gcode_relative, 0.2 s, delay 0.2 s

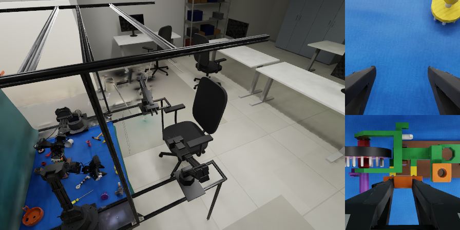R 84 59 218, 48 -7 -88, -11 -99 2, 17. L -177 152 35, -66 -18 -73, -15 98 -10, 53. Camera -346 1033 1182, -32 -70 -63, -91 42 0

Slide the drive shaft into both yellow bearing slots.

T1 G91 G1 X0.0 Y0.0 Z0.0 A0.0 B0.0 C0.0 S0.0
T2 G91 G1 X-7.4 Y9.4 Z3.4 A1.0 B3.5 C-2.5 S54.3
